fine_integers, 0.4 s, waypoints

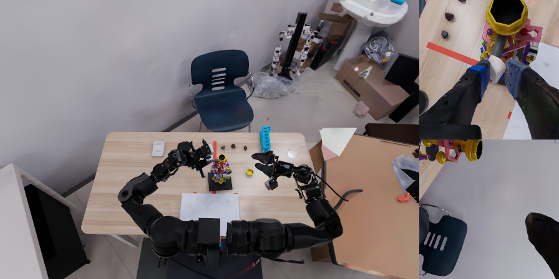R 327 -158 331, 42 87 -26, -1 28 96, 80. L 356 30 286, 35 -63 -69, -92 -36 -13, 13. Camera -139 9 1249, 53 2 -85, 1 -100 -2
32728,-15756,33121,3528,22185,16585,7989,35587,3040,28553,21212,-15375,10072,1322

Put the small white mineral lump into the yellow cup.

32732,-15767,33129,3523,22174,16569,8046,36060,1648,29970,21218,-15339,10132,0
